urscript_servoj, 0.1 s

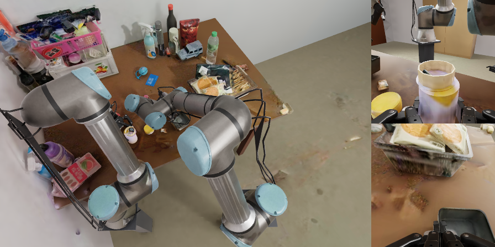R joints 130 -57 96 -117 -129 -80, 474 46 52, 27 -59 -76, -84 -53 10, 4. L joints -56 -121 -109 -107 71 -8, 353 279 43, -55 -75 -37, -81 59 0, 52. Camera -152 8 1055, 49 -1 -87, -2 -100 0
servoj([2.2680, -0.9929, 1.6820, -2.0458, -2.2505, -1.3906]) # right
rq_move(245) # right
servoj([-0.9807, -2.1144, -1.8981, -1.8683, 1.2467, -0.1335]) # left
rq_move(103) # left

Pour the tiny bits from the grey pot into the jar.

servoj([2.2679, -0.9755, 1.6886, -2.0694, -2.2503, -1.3905]) # right
rq_move(255) # right
rq_move(218) # left
